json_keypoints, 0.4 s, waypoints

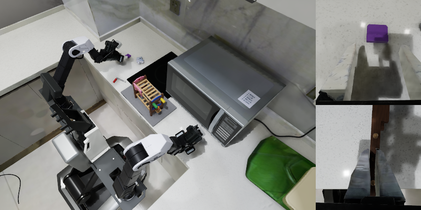R 388 -365 78, 58 8 -81, -16 -96 -21, 11. L 528 408 37, 81 16 -56, 20 -98 0, 54. Camera 37 -514 989, 35 39 -85, 74 -67 0
{"right": {"points": [318.3, -374.0, 174.7, 391.0, -349.5, 81.1, 385.9, -379.7, 74.5]}, "left": {"points": [430.9, 388.1, 105.2, 535.4, 371.5, 37.6, 520.8, 443.6, 37.3]}}

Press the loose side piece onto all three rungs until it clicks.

{"right": {"points": [333.8, -403.6, 201.6, 398.8, -367.9, 106.7, 388.5, -381.7, 96.6]}, "left": {"points": [431.0, 388.0, 105.3, 535.5, 371.2, 37.7, 520.8, 443.6, 37.5]}}
